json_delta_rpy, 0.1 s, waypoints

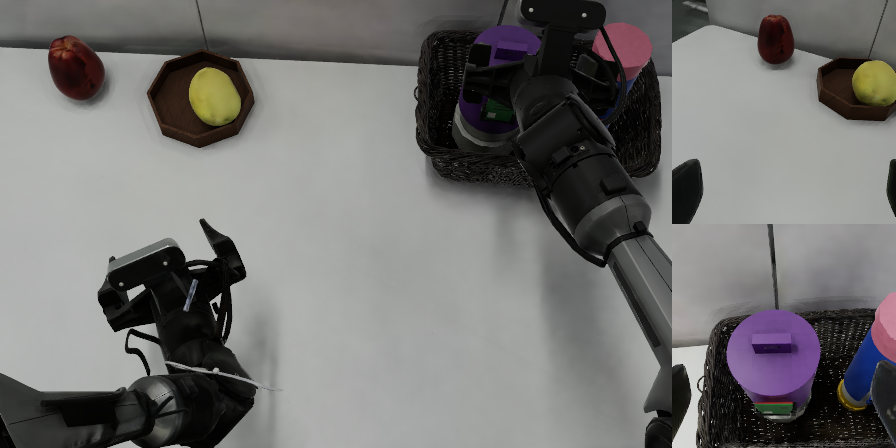R 525 -179 260, 81 -3 -59, -5 -100 -2, 99. L 338 195 140, 82 41 -40, 47 -88 5, 96. Camera 16 -16 951, 41 3 -91, 7 -100 0

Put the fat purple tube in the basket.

{"right": {"position": {"x": -5.2, "y": 5.4, "z": 3.5}, "rotation": {"roll": 0.1, "pitch": -0.6, "yaw": 0.6}, "grip": 1.00}, "left": {"position": {"x": 0.0, "y": 0.3, "z": 1.0}, "rotation": {"roll": 0.1, "pitch": 0.0, "yaw": -0.2}, "grip": 0.97}}
